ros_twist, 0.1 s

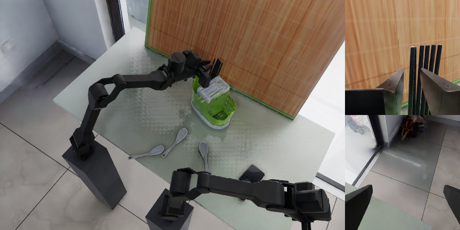R 188 -649 251, 30 -68 -67, -92 -40 0, 86. L 563 -51 229, 88 -45 -15, -44 -89 5, 19. Camera -211 -385 1183, 43 29 -86, 56 -83 0

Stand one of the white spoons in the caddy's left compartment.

right_twist: {linear: {x: 0.000, y: 0.000, z: 0.000}, angular: {x: 0.00, y: 0.00, z: 0.00}}
right_gripper: {position: 0.086}
left_twist: {linear: {x: -0.046, y: 0.021, z: 0.017}, angular: {x: 0.05, y: 0.04, z: 0.00}}
left_gripper: {position: 0.050}
